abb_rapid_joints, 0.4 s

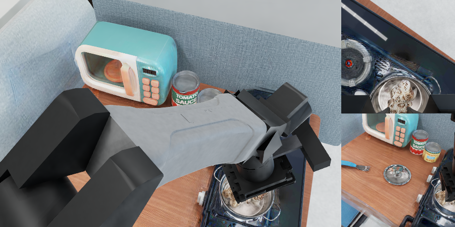R joints -31 99 66 -40 8 23, 284 -175 74, 18 -27 -95, -82 -57 1, 22. Camera 16 -144 649, 55 21 -81, 35 -94 0
MoveAbsJ [-30.5,99.5,66.0,-39.6,8.0,23.1], vmax, fine, tool0;
g_MoveTo 22.5;

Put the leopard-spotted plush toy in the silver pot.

MoveAbsJ [-30.4,99.5,66.0,-39.5,7.8,23.6], vmax, fine, tool0;
g_MoveTo 0.0;
